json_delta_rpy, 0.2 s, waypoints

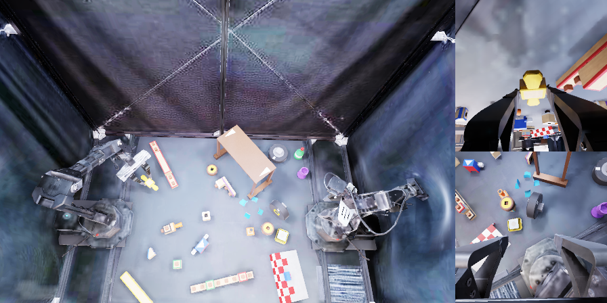R 24 -365 254, 12 52 -85, 86 -48 -17, 61. L 177 320 67, -31 -37 -87, 78 -63 -1, 30. Camera -228 6 1245, 42 -3 -91, 1 -100 3

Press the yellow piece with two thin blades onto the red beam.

{"right": {"position": {"x": -0.1, "y": 0.0, "z": 0.0}, "rotation": {"roll": 0.0, "pitch": -0.1, "yaw": 0.1}}, "left": {"position": {"x": 70.2, "y": -8.7, "z": 35.3}, "rotation": {"roll": -1.1, "pitch": -3.0, "yaw": 20.7}, "grip": 0.28}}
